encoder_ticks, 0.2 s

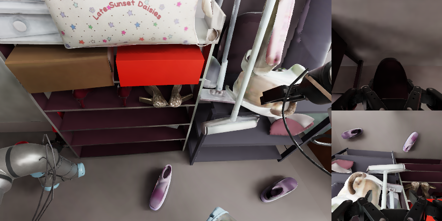R joints 45 -126 111 -96 -70 -42, 379 -357 797, 49 1 -87, -3 100 -1, 87. L joints 104 6 71 -229 -103 7, 742 554 78, 88 -2 -47, 2 100 0, 76. Camera 87 0 1134, 62 -11 -77, -10 -99 6
2564,611,3310,956,1257,1566,87,3228,2118,2861,-553,871,2132,76

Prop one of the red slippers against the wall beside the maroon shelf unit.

2564,611,3310,956,1257,1566,87,3221,2166,2775,-539,874,2120,37
